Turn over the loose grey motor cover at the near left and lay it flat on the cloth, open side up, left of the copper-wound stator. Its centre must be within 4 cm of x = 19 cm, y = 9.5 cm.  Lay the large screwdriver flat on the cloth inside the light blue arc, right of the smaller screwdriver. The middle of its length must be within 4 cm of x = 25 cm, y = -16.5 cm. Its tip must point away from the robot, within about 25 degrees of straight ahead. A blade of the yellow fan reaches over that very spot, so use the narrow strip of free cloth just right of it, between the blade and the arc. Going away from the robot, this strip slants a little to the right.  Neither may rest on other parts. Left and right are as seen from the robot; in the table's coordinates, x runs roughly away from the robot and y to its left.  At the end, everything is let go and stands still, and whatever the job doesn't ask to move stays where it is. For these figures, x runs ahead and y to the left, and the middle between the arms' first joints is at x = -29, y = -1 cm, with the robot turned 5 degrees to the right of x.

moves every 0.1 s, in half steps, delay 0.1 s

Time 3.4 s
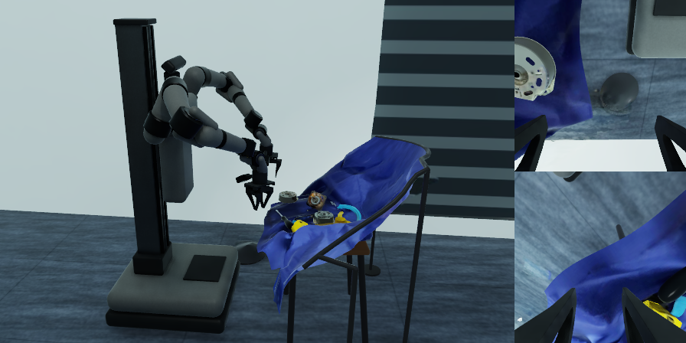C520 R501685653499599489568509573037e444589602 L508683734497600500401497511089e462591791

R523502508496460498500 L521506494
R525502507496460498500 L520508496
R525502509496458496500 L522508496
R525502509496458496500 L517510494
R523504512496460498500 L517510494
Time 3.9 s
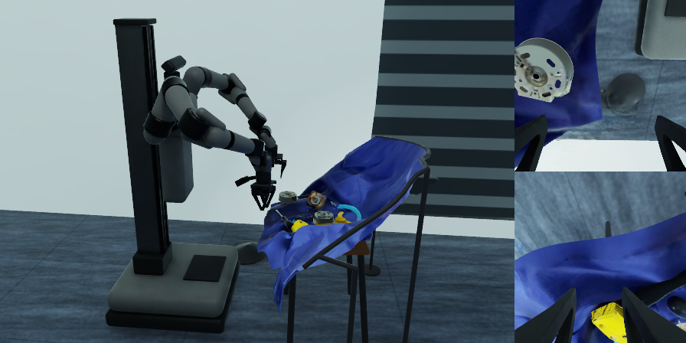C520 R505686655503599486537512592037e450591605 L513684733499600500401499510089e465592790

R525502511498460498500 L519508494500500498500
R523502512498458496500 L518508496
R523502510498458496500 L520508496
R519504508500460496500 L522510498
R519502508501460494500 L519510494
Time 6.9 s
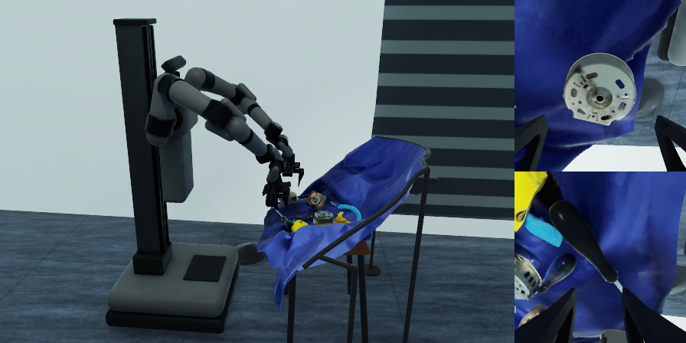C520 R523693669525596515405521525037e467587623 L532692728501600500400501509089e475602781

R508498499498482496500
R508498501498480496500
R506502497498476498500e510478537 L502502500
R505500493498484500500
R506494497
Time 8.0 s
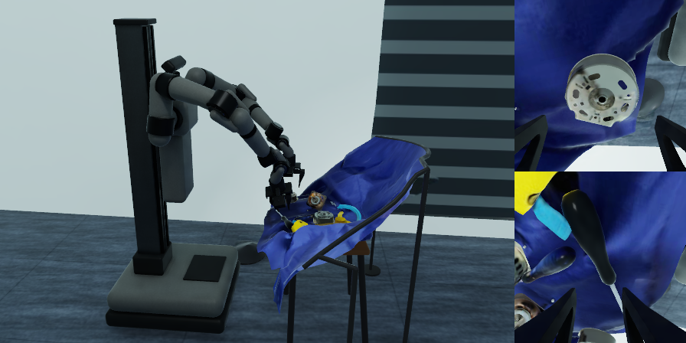C520 R524694669523596518403523505037e469582631 L532693728500600500400500510089e475603781

hold
R500510500 L500510500
R502520504 L500520500
R505524506 L498524500
R501524512e516502534 L500522500
R503520512e514496541 L502518500
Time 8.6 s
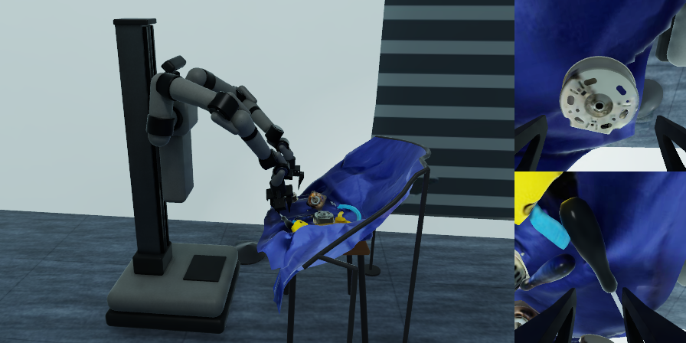C520 R525697669522596518403521506037e470584632 L532696729499600500400499510089e476605780

R507514507 L504516500
R511506509 L504512500
R506510503 L504510500
R506512501e509500525 L504510500
R504516504e509500527 L504510498
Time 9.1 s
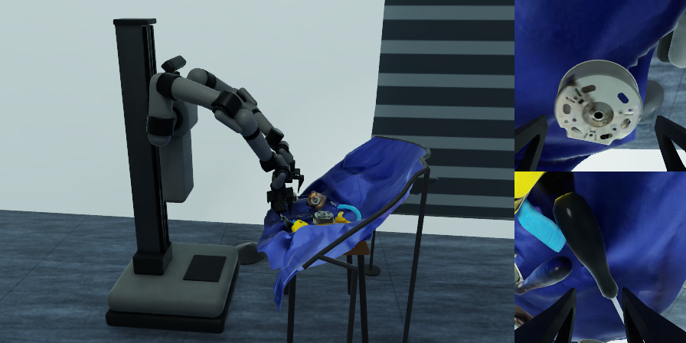C520 R525700670522596518403522506037e472584637 L532700729498600500400498510089e476607780

R505512508 L504512498
R511506509 L506510499
R505510506 L504510500
R504512504 L506508499
R505514506 L504508498
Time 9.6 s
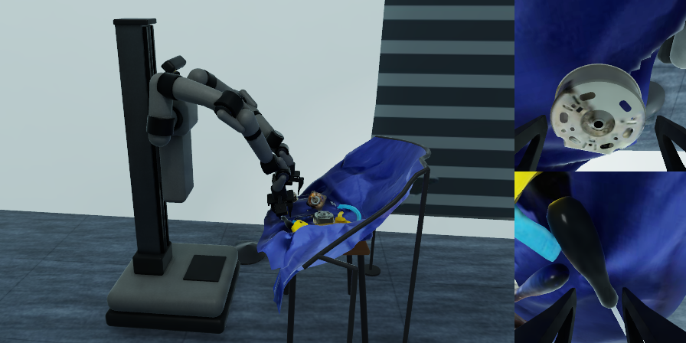C520 R526702670522596518403522505037e474585641 L531703729498600500400498510089e476609779

R505512506 L504508500
R505512508 L504510500
R505512508 L506510499
R507512505 L506510497
R507512505 L506508497
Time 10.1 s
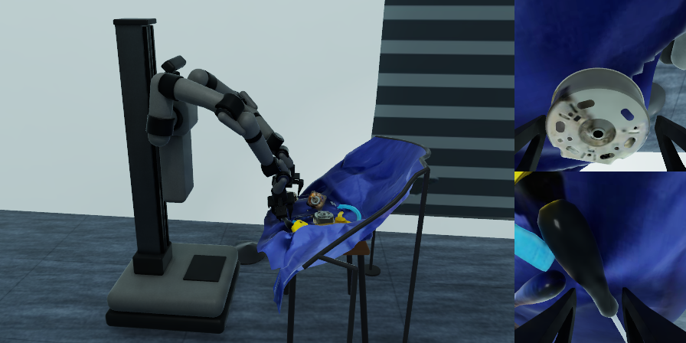C520 R526705671522596518402521506037e475587641 L531705729498600500400498510089e476610779

R505508506 L504506500
R503504508e503500510 L504502500
R503502508e503498510 L506498499
R502502502 L506498499
R506500497 L506498499
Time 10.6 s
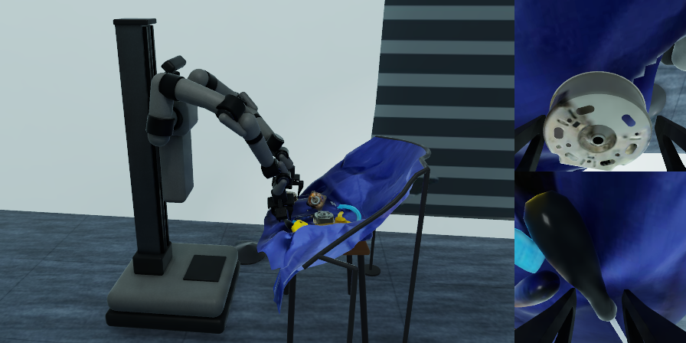C520 R526706672522596519402521505037e475589643 L531706729498600500400498510089e476611778

R504500498 L504498500
hold
hold
hold
hold
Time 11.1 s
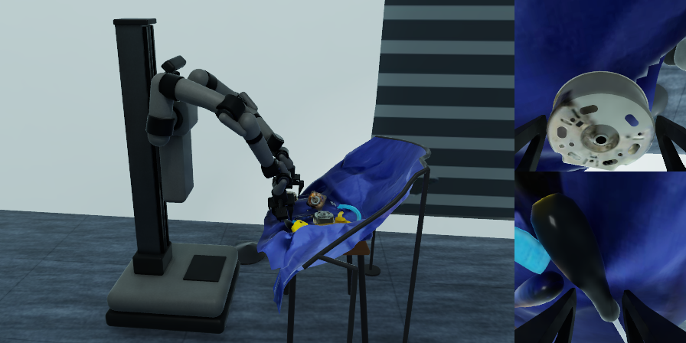C520 R527706672523596519403522506037e475588643 L532706729499600500400499510089e476611778

hold
R500500502500500500470 L500500500500500498471
R500500500500500500470 L500500500500500498471
R498500500500500500483 L498500502502500500484
R498500500500500500486 L498500500500500500484
R502500500498500500486 L498500500500500500484
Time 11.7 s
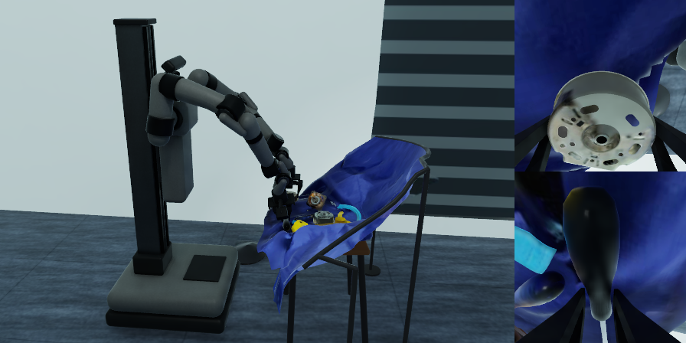C520 R527706672523596518403523506022e475588643 L533706729501600500400501510077e476611778

R502500498500500500486
R490500501
R480500500
R480500502
R490500499498500500517
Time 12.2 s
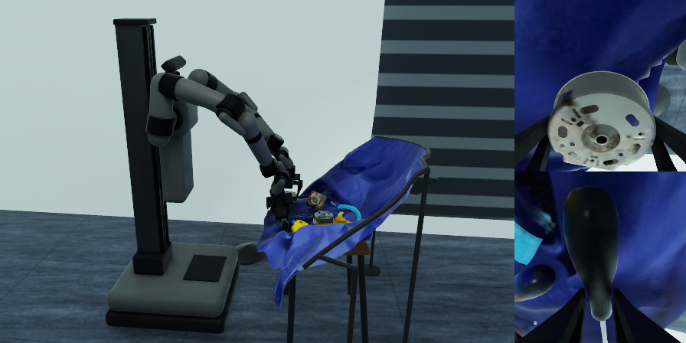C520 R525706673523595519403522504022e475588643 L532706728501600500401501510077e476611778

R499500494498502498517
R500500496500500498514
hold
R498500496
hold
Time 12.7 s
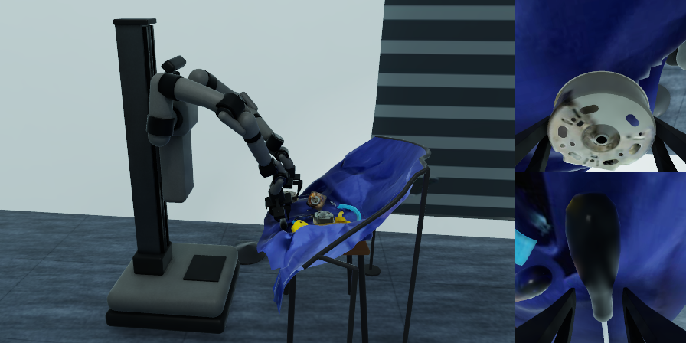C520 R524706673524595519403523505038e475587642 L532706728501600500401501510077e476611778

hold
R499500492
R498500486
R500500484
R500500486
R501498488
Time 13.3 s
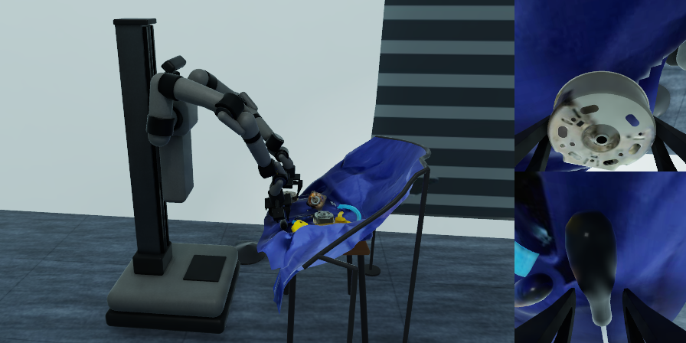C520 R524706670524595519403523505038e474587641 L532706728501600500401501510077e476611778

R498498486
R501498488
R501500490
R501500490
R499500488
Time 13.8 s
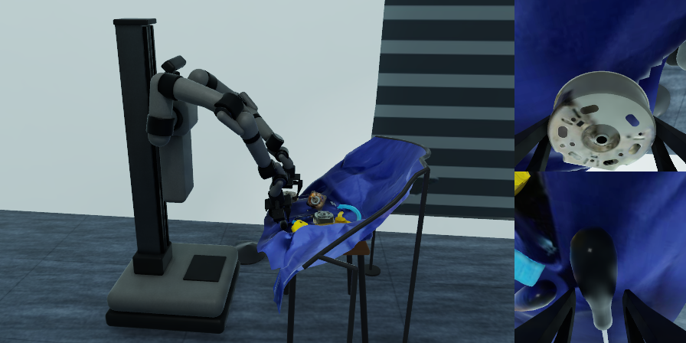C520 R524706668524595519403523505038e474587640 L532706728501600500401501510077e476611778

R499500488
R499500488
R499498490
R499498488
R499498488
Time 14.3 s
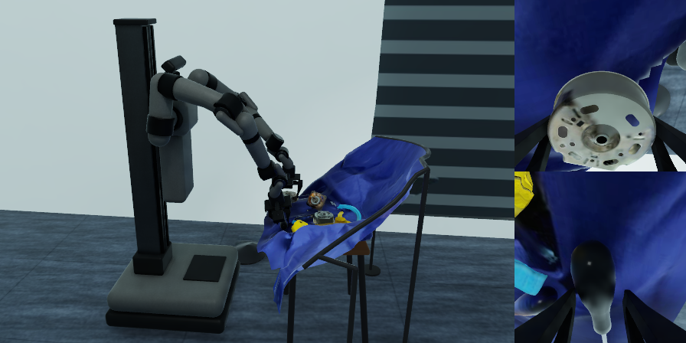C520 R524706666524595519403524505038e473586639 L532706728501600500401501510077e476611778

R499500490
R499500492
R500500496
hold
hold
hold
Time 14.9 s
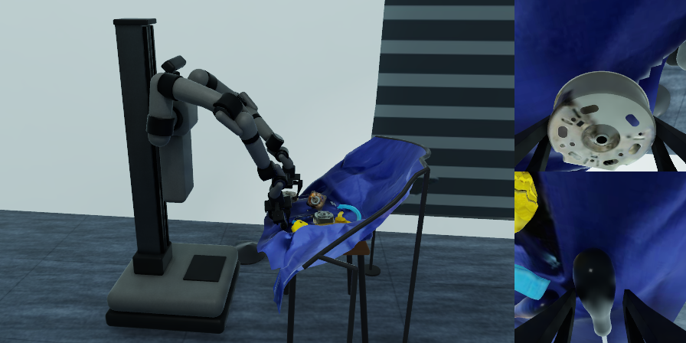C520 R524706665524595519403524505038e473586639 L532706728501600500401501510077e476611778

hold
hold
hold
R500500498498500500474
R500498498500500500474
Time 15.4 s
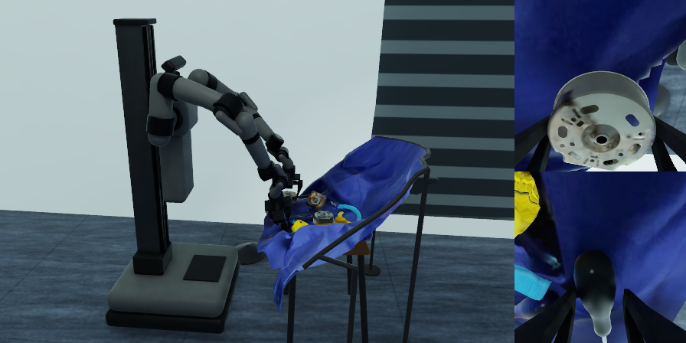C520 R524706664524595519403523505033e473586639 L532706728501600500401501510077e476611778

R500500500500500502485
R498500500500500502486
R502500502500500500486
R502486500502500498490 L498486502
R502474500504502500490 L500472504
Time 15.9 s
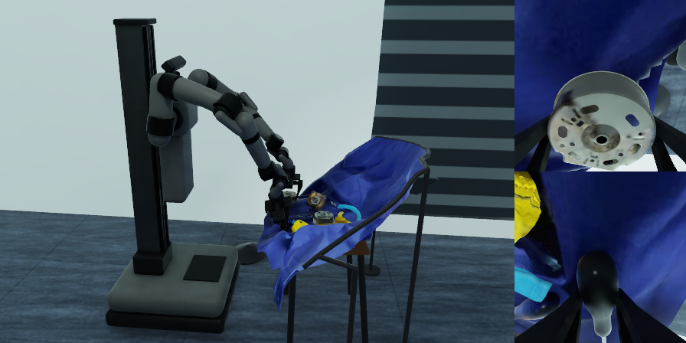C520 R524706664523595519403523505027e473585638 L532706728501600500401501510077e476610779

R503448494510504499490 L499450506496502500490
R507428493514506496490 L501432512492502497490
R511432489514516496490 L501440510481506494490
R517446492512526497490 L505456506473510489490
R516464498508534497490 L505470508468510485490
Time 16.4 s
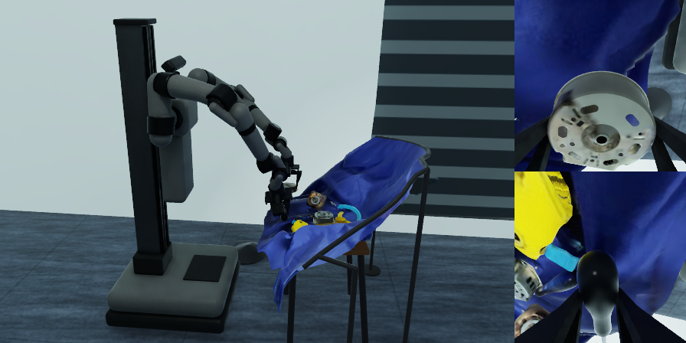C520 R525694661527593524404524513027e468578634 L532693728505599489401506514077e472604785

R518476496506538497490 L497478506466510488490
R522480496506540495490e485500469 L492482505466510488490
R521480492504542496490e484504466 L496478504466510486490
R517482490504542498490 L498476502466510486490
R509490489504542500490 L498476502466510486490
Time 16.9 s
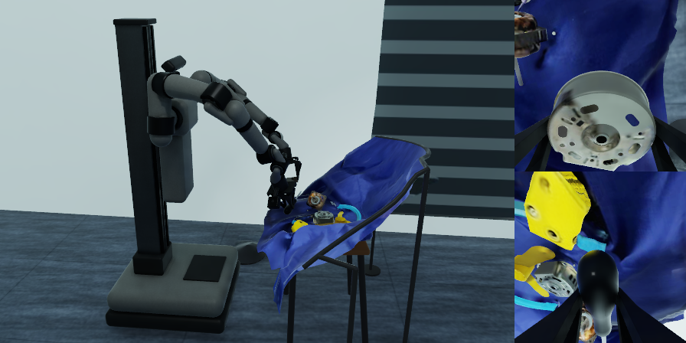C520 R529687658536592516416525548027e465575629 L533685727516589456406527520077e461600795

R515484494506542497490 L498478502464510486490
R518482498506540497490 L501478506464510486490
R515484492504540498490 L501482512466508488490
R515486494504540498490 L501478506466510488490
R516490496504540502490 L500478504466510486490
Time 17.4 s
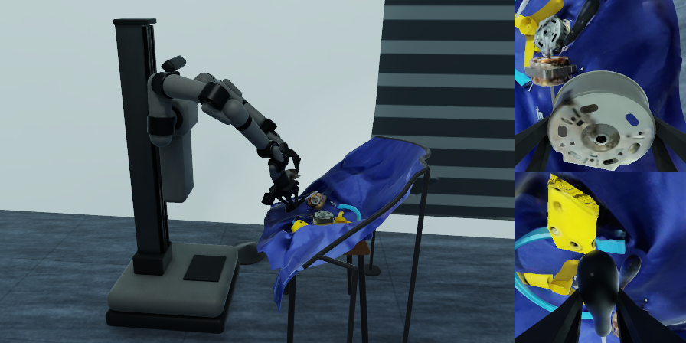C520 R533684656542591506436524573027e463575627 L533679726520570431412544519077e457601798

R518494498502540504490 L500478504464510486490
R522502500499540506490 L498478504464510488490
R526508497497538508490 L500480502466508488490
R515508508501522506490 L500486496479506492490
R513508509501520506490 L500488498479506492490
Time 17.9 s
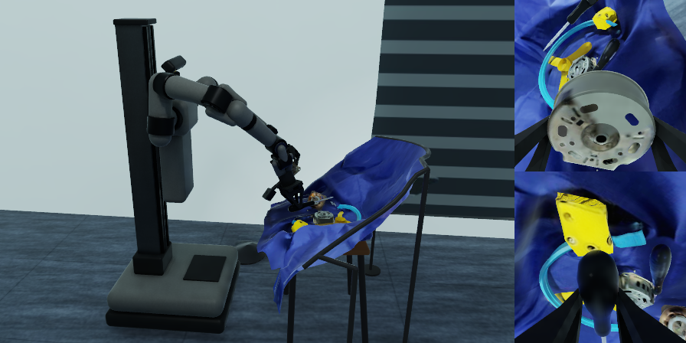C520 R537684654538592493463522590027e466578628 L533673726521545413420559512077e457607798

R517508504499526508490 L502482500475508489490
R520504502499524506490 L502486500477506490490
R513506511501520508490 L496492496481506494490
R511508507499522508490 L498486498481506492490
R515506504499522506490 L502484502481506492490
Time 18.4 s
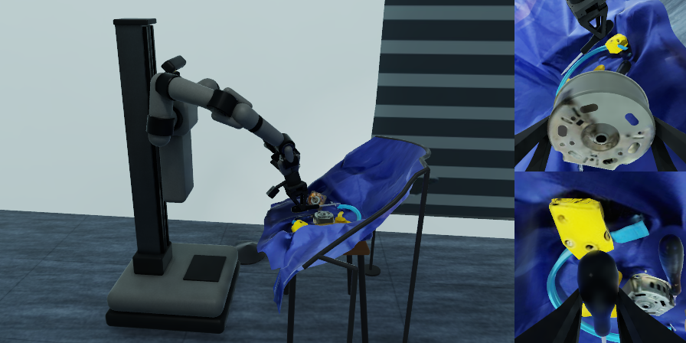C520 R541685654530594485480521596027e470581631 L532669726517527405425566505077e458615796

R511504509501516506490 L502490502485504494490
R509504507501516506490 L500496500490502497490
R509504505499516506490 L498498500494502499490
R511504507498516504490 L500496502494502499490
R509504509500514504490 L500494502496502496490
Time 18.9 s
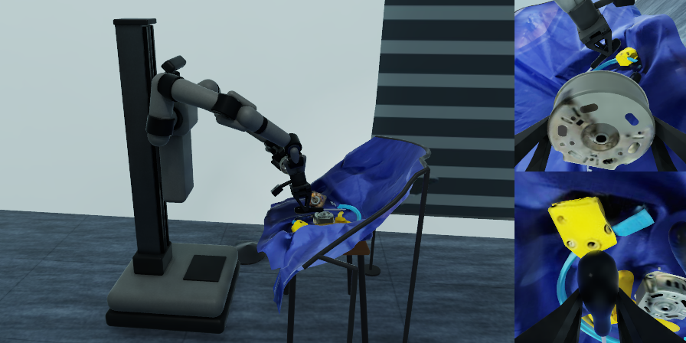C520 R544687653523595480494522597027e473585635 L533667726516517403428570500077e459619795

R507504509501514506490 L500496500496502496490
R505502506500510504490
R505504508500510504490
R507504507502512504490 L498502504
R507504507500514504490 L498502504
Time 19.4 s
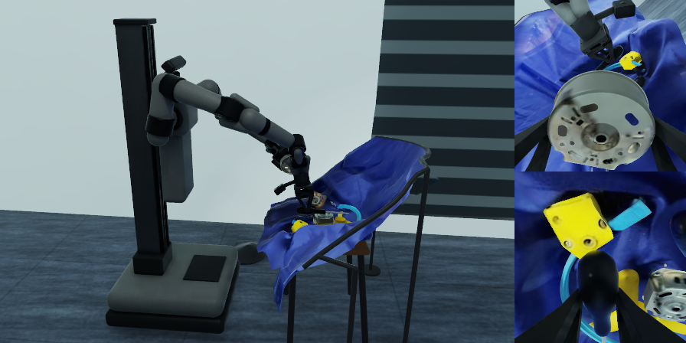C520 R546688653519596477504523597027e475588638 L533666725516514402429571498077e460621794

R507504507501514506490
R507504509501512506490
R505502510502508504490
R503502510502510504490
R505502508500512504490
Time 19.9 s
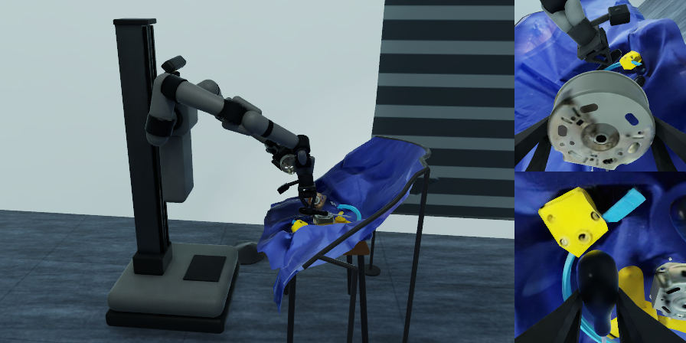C520 R548688653513596475513523596027e477591641 L533666726516514402429571498077e460621794

R503502508500508504490
R497502510
R497500508
R499498506
R499498506
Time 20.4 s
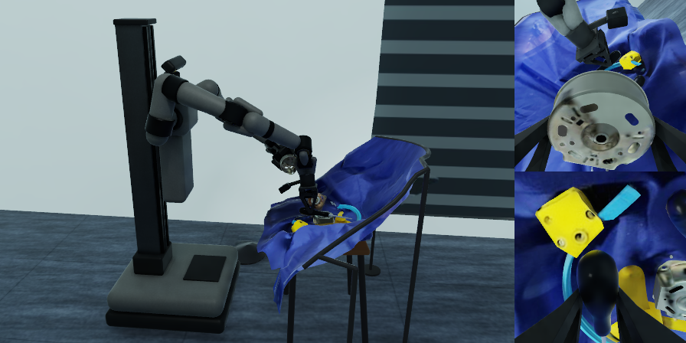C520 R548689654511596474516524596027e478592642 L533666726516514402429571498077e460621794

R500500504
hold
hold
hold
R498512500500504502490
R498524500500506504490
